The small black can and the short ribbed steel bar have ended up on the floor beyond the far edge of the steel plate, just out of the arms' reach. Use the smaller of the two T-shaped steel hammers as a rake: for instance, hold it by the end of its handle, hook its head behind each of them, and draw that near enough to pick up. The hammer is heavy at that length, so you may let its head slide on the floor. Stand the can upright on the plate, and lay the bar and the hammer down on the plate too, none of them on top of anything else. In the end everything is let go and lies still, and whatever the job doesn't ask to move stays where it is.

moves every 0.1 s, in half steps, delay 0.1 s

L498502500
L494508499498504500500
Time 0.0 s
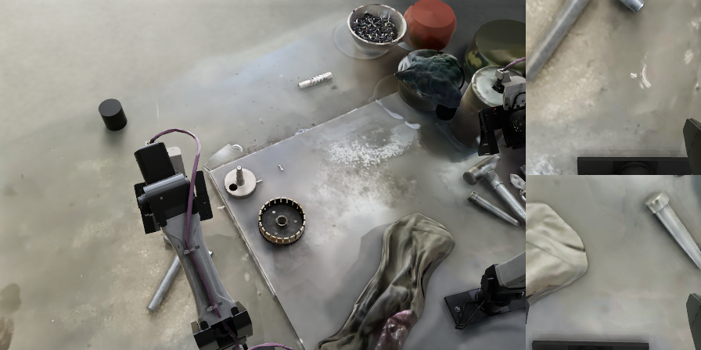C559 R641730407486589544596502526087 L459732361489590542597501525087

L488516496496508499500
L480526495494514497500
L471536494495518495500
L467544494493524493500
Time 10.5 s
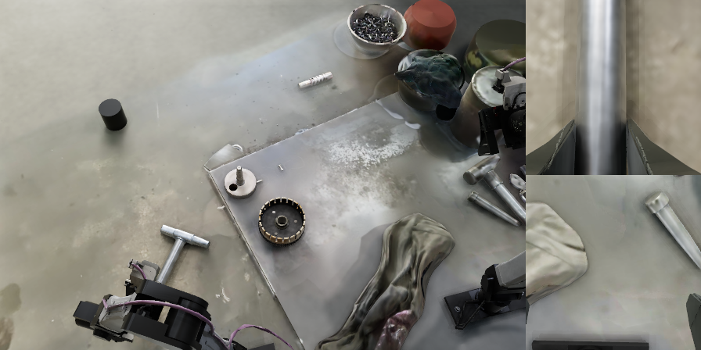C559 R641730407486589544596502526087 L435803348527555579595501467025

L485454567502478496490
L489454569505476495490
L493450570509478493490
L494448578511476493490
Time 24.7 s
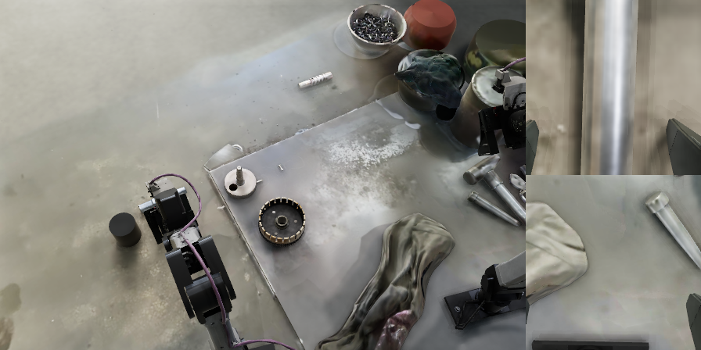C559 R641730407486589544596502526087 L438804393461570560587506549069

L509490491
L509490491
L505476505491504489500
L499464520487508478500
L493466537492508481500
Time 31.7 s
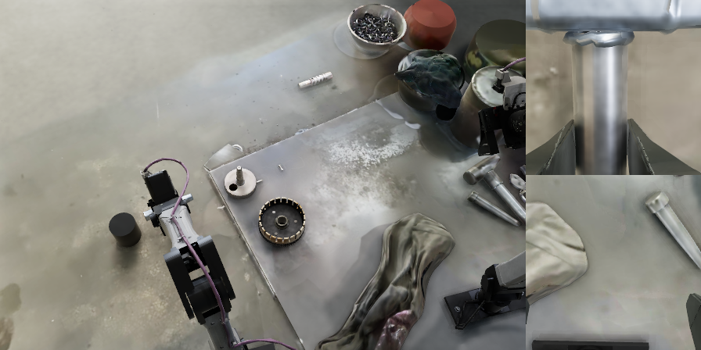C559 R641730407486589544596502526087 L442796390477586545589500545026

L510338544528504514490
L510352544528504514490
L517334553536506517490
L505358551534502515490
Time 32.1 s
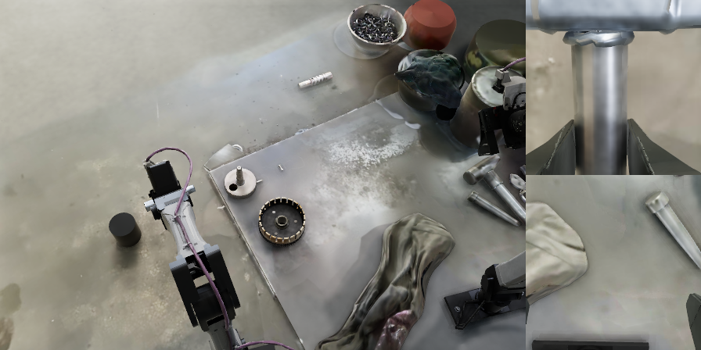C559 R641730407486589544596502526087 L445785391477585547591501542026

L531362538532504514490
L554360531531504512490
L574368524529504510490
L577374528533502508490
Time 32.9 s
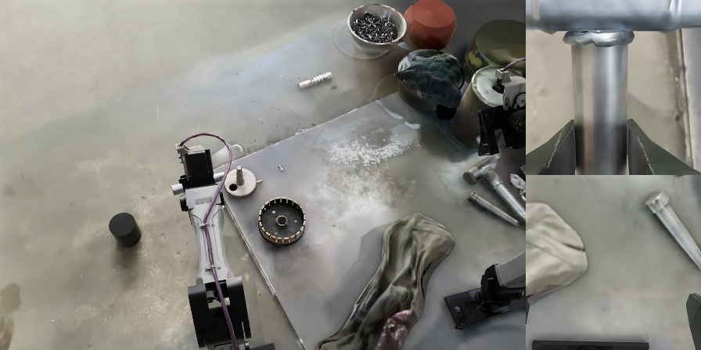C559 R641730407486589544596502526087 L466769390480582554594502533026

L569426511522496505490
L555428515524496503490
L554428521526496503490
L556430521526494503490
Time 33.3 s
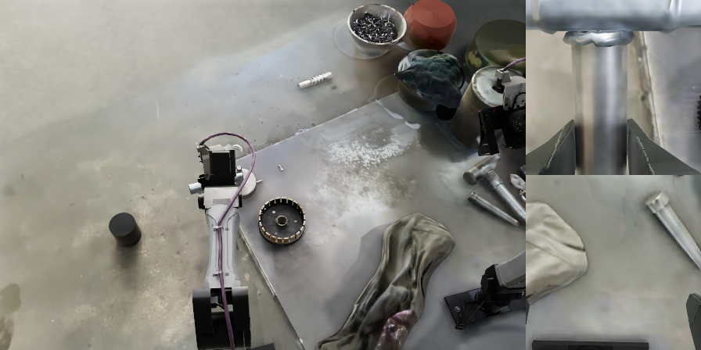C559 R641730407486589544596502526087 L477767389481582554595502530026

L570430521524494503490
L552430523524494501490
L552426533526492501490
L555422543528490502490
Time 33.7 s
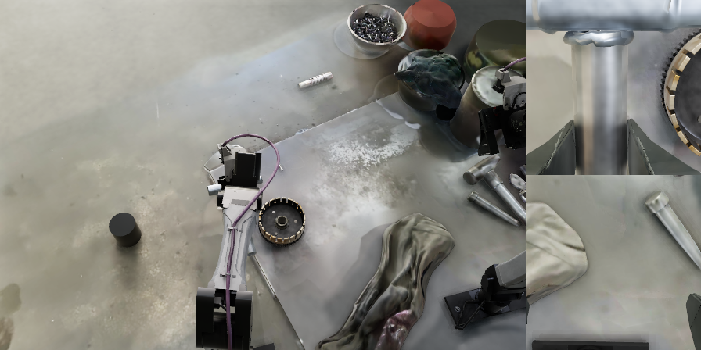C559 R641730407486589544596502526087 L488767387482583553596504527026

L570422549530492504490
L554434549526492501490
L554448551522492501490
L556456554520490501490
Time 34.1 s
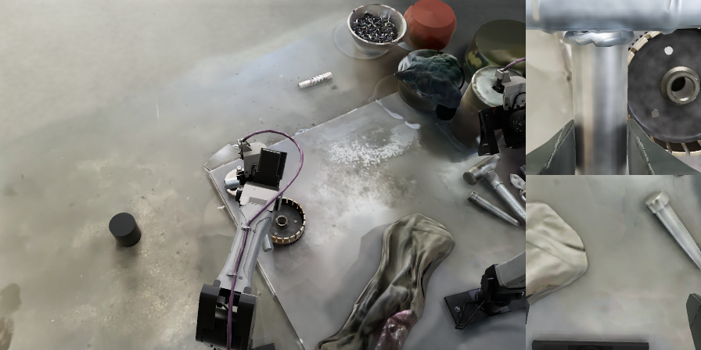C559 R641730407486589544596502526087 L499763389483580557597503525026

L569454561520490503490
L557450556522492499490
L559450560524490499490
L558450564524490499490
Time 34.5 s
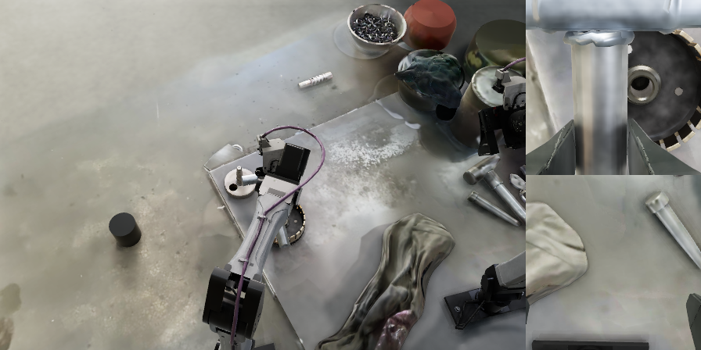C559 R641730407486589544596502526087 L510764392483581557597504524026

L573450572524490501490
L561454560522492499490
L561456558522492499490
L563454561522490499490
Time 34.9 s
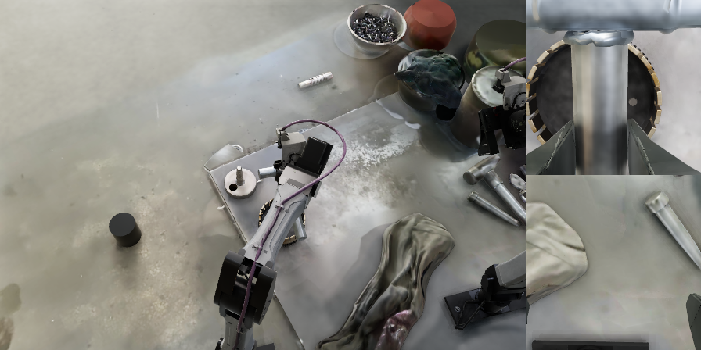C559 R641730407486589544596502526087 L520764397483580558597504522026

L574452568522492499490
L563452561522492499490
L563454557522492499490
L565454559522492499490
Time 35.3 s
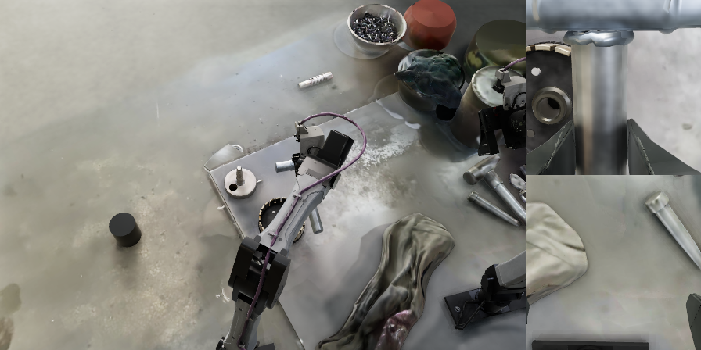C559 R641730407486589544596502526087 L531764402484580557598505521026

L576454566524492499490
L561456558525492497490
L562464554525492497490
L563466557522492499490
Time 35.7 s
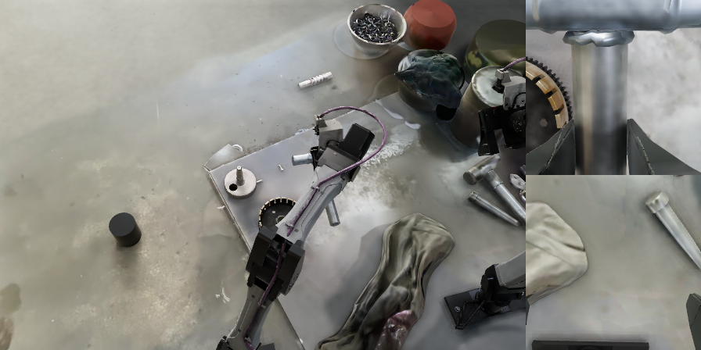C559 R641730407486589544596502526087 L542765407484580558598505520026

L572468564522492499490
L569492561523492497490
L558516554521492495490
L544526546517490496490
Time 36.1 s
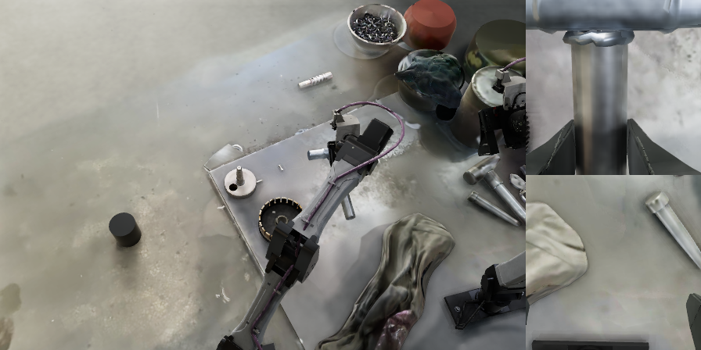C559 R641730407486589544596502526087 L553769413485580558598505519026

L531532542517490496490
L523536537517490494490
L513522524515492496490
L501522508510492499490
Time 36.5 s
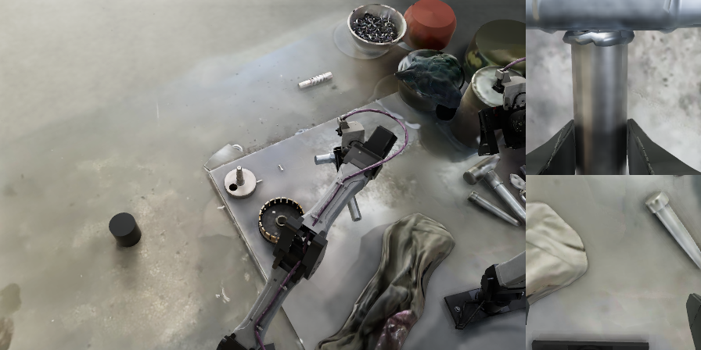C559 R641730407486589544596502526087 L558782417485581557598504520026

L504520513515494496490
L502496514517494496490
L501482510515494496490
L506470519521494493490
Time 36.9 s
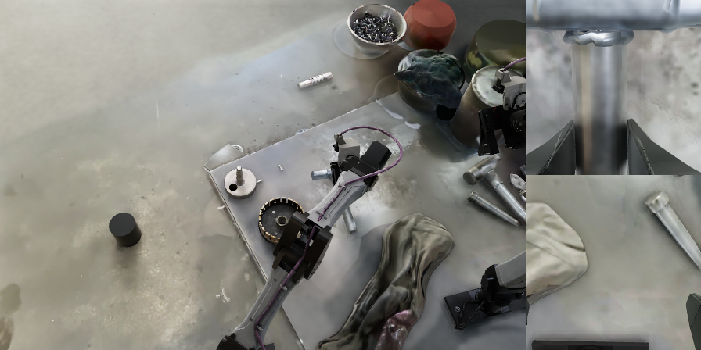C559 R641730407486589544596502526087 L558798415483583552598508520026

L507476523523494491490
L502478516519494494490
L502478514517494496490
L502494514513494496490
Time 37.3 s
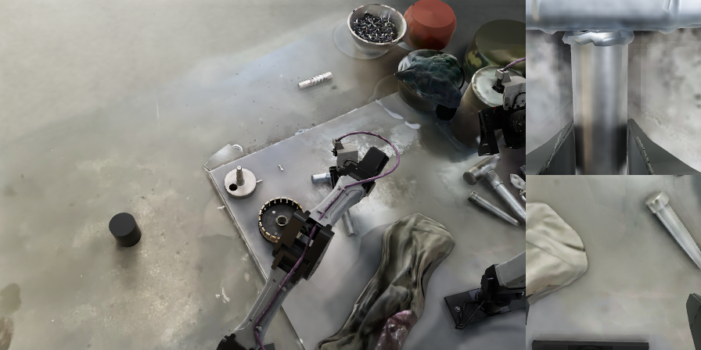C559 R641730407486589544596502526087 L558803416484582555598505520026

L502494514512494498527
L502494514510494497527
L499494510508494499523
L496498503506494501500
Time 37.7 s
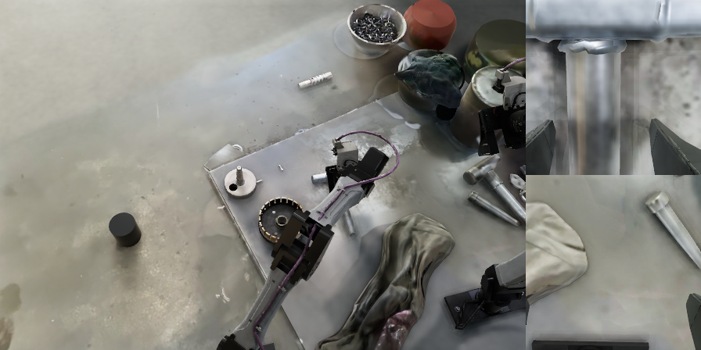C559 R641730407486589544596502526087 L559802418486580558598502521051

L496498503506494501500
L496498501504494502500
hold
L496454499
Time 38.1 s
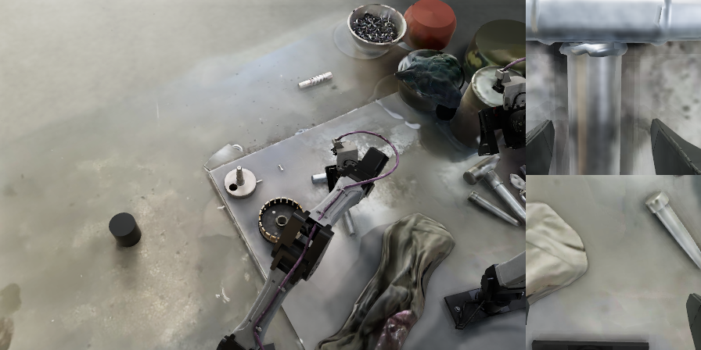C559 R641730407486589544596502526087 L559802418486580558598502522052

L498406498
L503368504511496495516
L507354509515496492516
L498364500513496494528
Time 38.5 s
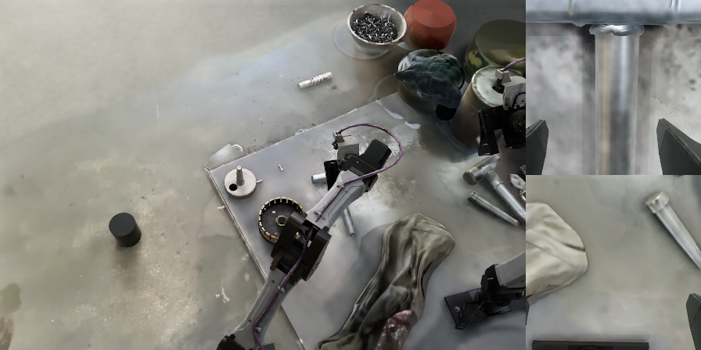C559 R641730407486589544596502526087 L557791415483582555597505522063

L494378497511496495520
L498428502510496497511
L505474511511496495500
L503518506
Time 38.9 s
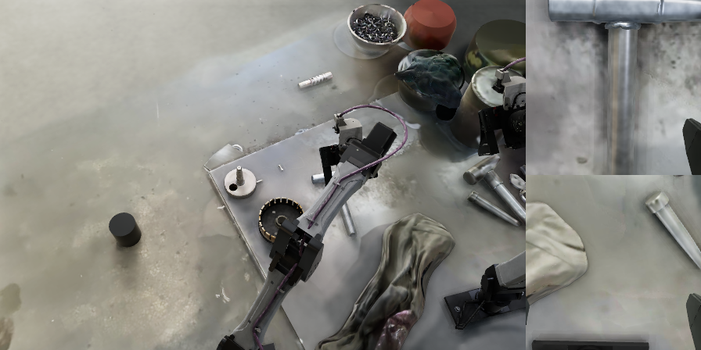C559 R641730407486589544596502526087 L556772415485580559597501522087

L500532500
L498528498
L500516500
L500506500
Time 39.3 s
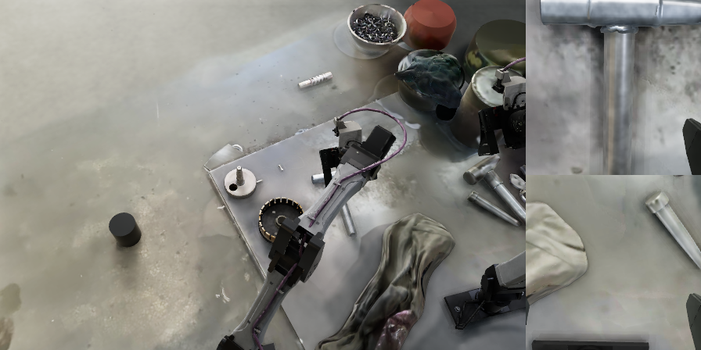C559 R641730407486589544596502526087 L556776415485580558597502522087

hold
hold
hold
hold
